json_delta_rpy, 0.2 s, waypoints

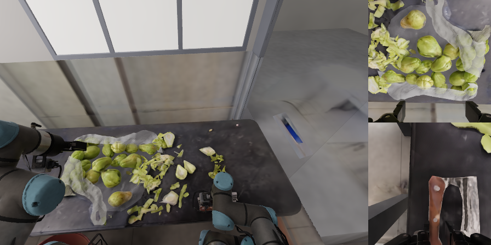R 224 -222 44, -1 0 -100, 100 4 -1, 26. L 372 375 435, 49 2 -87, -2 100 1, 87. Camera -44 -50 974, 70 -5 -71, -8 -100 -1

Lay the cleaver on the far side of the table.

{"right": {"position": {"x": 1.8, "y": 0.1, "z": 16.2}, "rotation": {"roll": 0.0, "pitch": -0.6, "yaw": -0.1}, "grip": 0.00}}
